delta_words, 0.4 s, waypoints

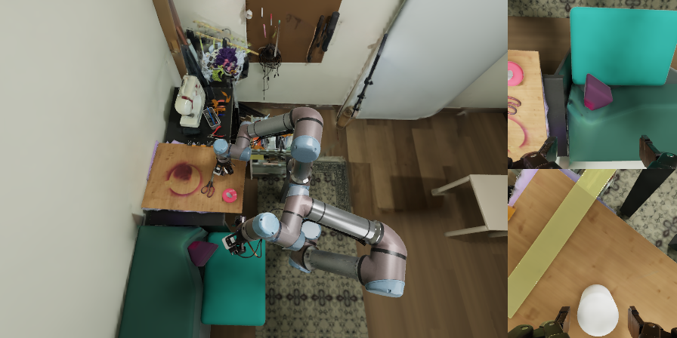R -170 1377 567, 0 100 0, 56 0 -83, 64. L -88 1045 115, -44 90 -3, 0 -3 -100, 87. Camera 1450, 0 93 38, 100 0 0

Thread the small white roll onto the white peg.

R down 16 tipaway 0 close 1 L right 0 tipaway 0 open 1
